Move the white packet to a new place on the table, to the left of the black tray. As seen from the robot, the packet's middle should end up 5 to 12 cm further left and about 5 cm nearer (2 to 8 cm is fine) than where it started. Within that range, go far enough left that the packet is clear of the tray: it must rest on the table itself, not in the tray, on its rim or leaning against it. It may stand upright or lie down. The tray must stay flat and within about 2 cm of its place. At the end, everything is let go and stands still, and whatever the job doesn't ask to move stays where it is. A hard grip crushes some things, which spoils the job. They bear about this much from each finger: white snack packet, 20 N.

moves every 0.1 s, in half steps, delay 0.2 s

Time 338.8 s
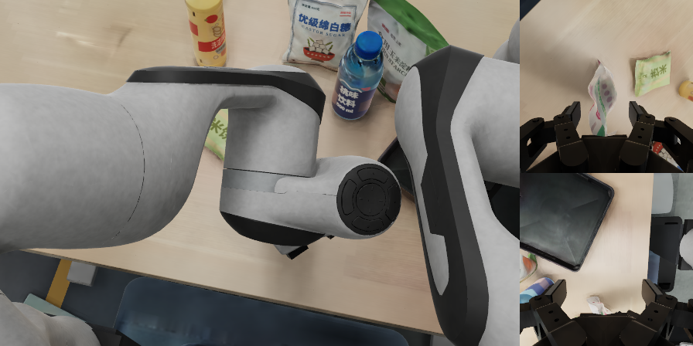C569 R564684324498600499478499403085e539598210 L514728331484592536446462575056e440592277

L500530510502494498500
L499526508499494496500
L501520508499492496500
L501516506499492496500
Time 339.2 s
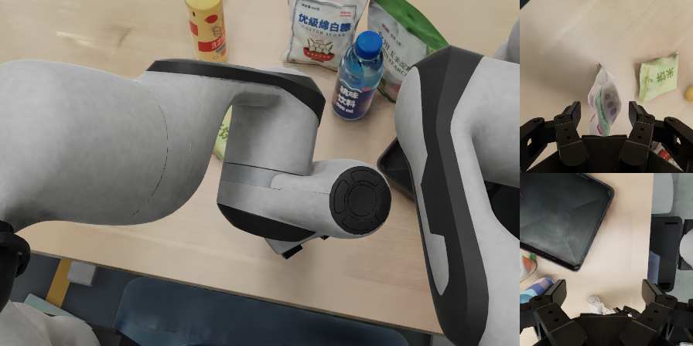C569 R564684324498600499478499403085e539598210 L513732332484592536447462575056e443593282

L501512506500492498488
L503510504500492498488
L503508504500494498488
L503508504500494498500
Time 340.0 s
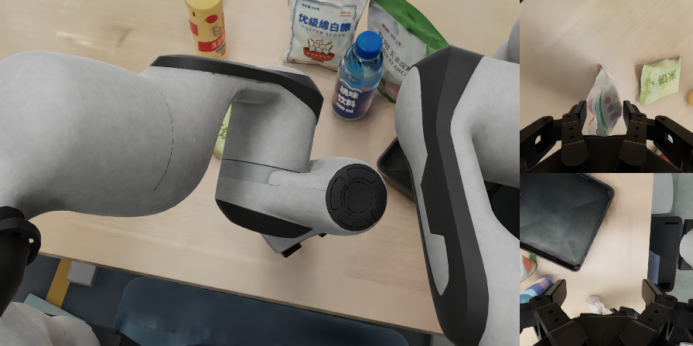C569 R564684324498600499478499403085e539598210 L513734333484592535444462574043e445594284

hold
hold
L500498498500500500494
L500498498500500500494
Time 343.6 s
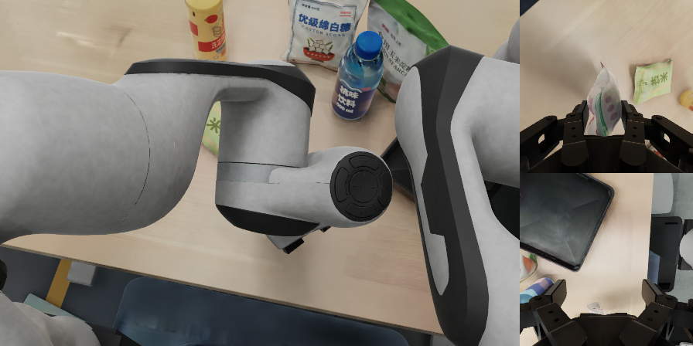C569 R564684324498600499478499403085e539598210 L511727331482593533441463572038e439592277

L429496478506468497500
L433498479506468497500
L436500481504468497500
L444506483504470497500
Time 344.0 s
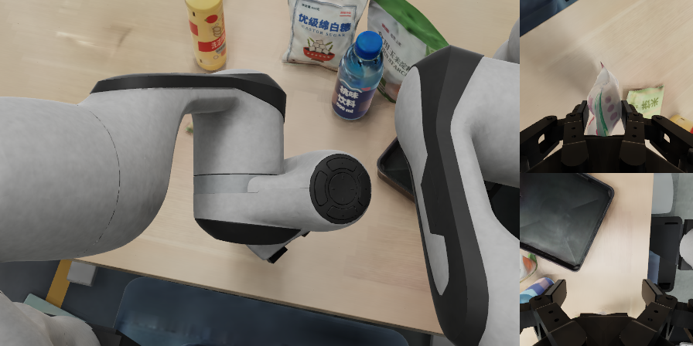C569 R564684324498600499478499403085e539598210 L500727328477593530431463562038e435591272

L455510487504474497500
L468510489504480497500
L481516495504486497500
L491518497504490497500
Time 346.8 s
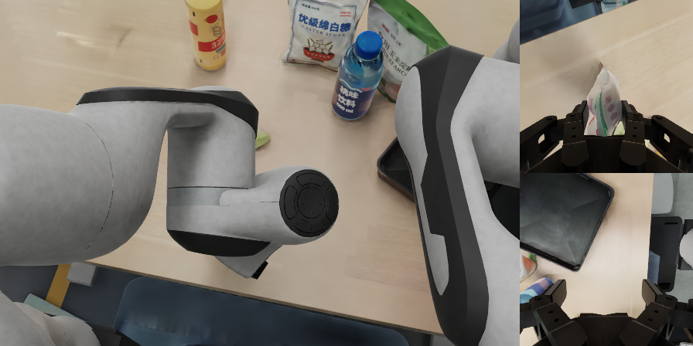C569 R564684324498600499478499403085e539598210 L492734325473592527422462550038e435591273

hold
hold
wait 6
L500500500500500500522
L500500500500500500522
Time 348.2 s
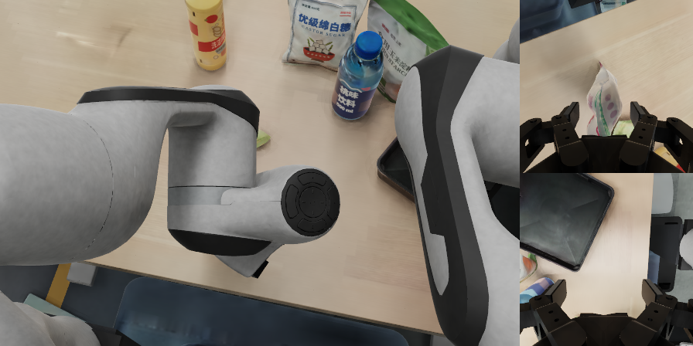C569 R564684324498600499478499403085e539598210 L492734325473592528422462550060e435591272

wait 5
L503486493500500498525
L506468489500500498525
L517434479500500498524
L525402471500502500510
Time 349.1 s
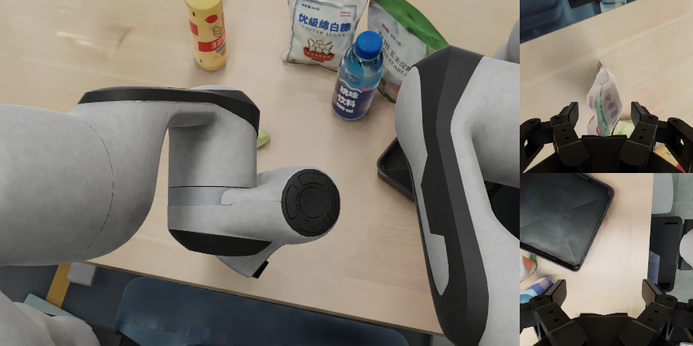C569 R564684324498600499478499403085e539598210 L492733325473592527422462549074e434591271

L531388470
L531388470
L521422478
L508456486
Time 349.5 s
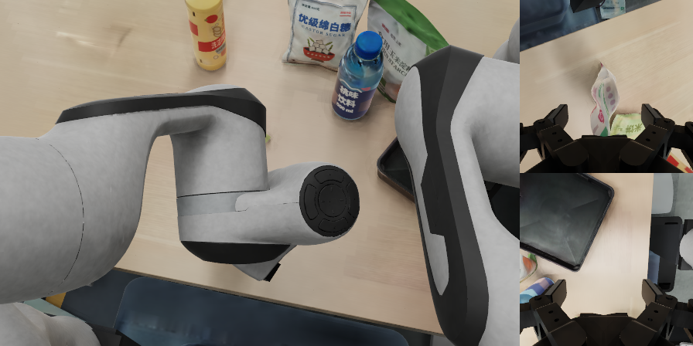C569 R564684324498600499478499403085e539598210 L496721321471592528422461548084e429591265

L501482492
L499496494494502499500
L499500494494502499500
L499500494494502499500
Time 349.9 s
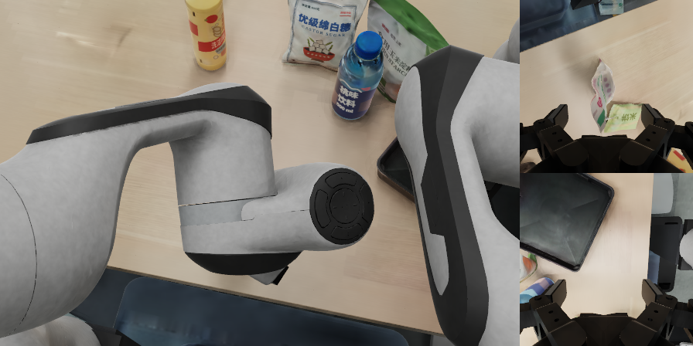C569 R564684324498600499478499403085e539598210 L497715320472591530422460548084e424591260

L499500496
hold
hold
L498496502
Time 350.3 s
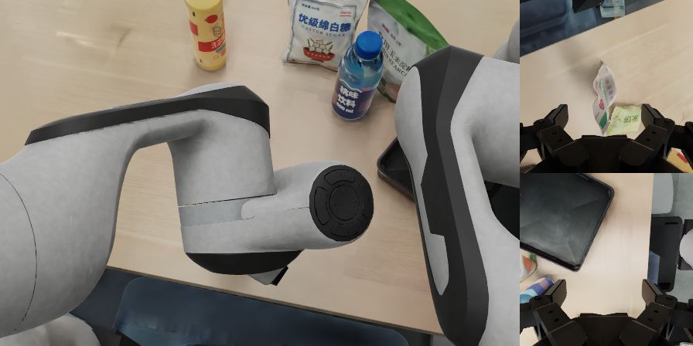C569 R564684324498600499478499403085e539598210 L497716319473592528422462550084e424591260

L498496502
hold
hold
hold
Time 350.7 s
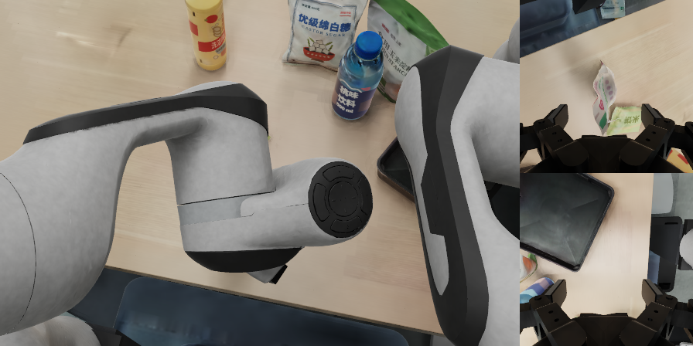C569 R564684324498600499478499403085e539598210 L497716320473592527422462550084e424591260

hold
hold
hold
hold
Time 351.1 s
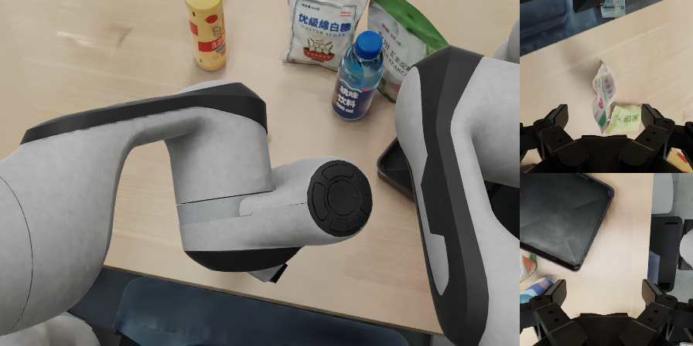C569 R564684324498600499478499403085e539598210 L497715320473592528422462550084e424591260

L497502496
L497502496
hold
hold
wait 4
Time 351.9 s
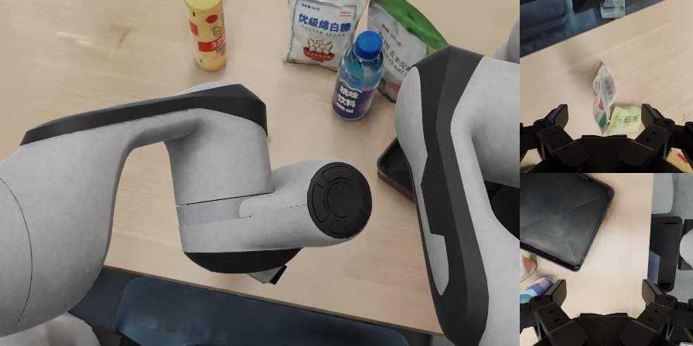C569 R564684324498600499478499403085e539598210 L497715319473592528422462550084e424591260

hold
hold
hold
hold
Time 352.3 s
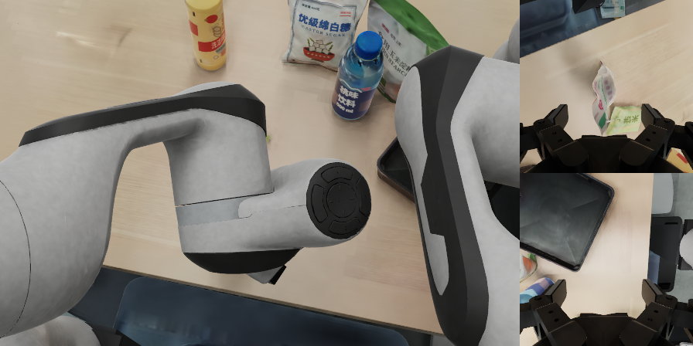C569 R564684324498600499478499403085e539598210 L497715319473592528422462550084e424591260

done
